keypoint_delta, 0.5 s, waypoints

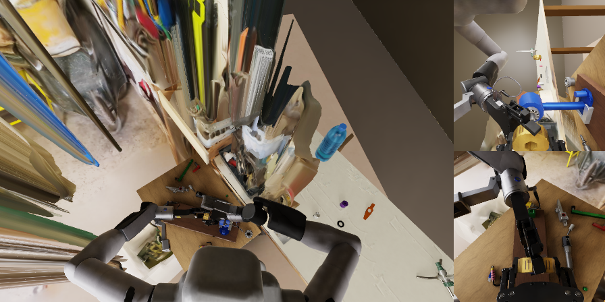R -71 1101 290, -68 70 19, 27 0 96, 58. L -73 1100 288, 100 -1 0, 1 100 -1, 58. Camera 1202, 1 88 47, 100 -1 0

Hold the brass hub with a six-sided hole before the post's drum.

R500501499511501541489501461 L500500500501511500500486501
